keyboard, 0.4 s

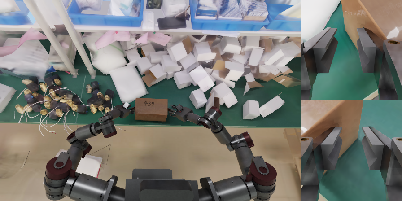R 163 1157 479, -42 72 55, 79 -1 61, 25. L -111 1155 484, 31 80 52, 84 1 -54, 24. Camera 1274, 2 91 42, 100 -2 0

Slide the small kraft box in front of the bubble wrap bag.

R> a4 f1 L> a4 s2 q1 z2
